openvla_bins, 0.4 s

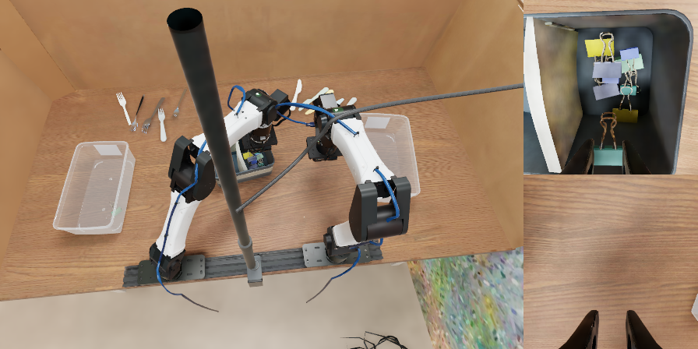R 181 -54 926, 1 32 95, 99 -10 2, 19. L -15 -80 980, -9 37 93, 97 -19 17, 19. Camera 965, -2 -46 -89

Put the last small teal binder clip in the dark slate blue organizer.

128 128 128 128 128 128 53 129 138 147 128 129 128 39
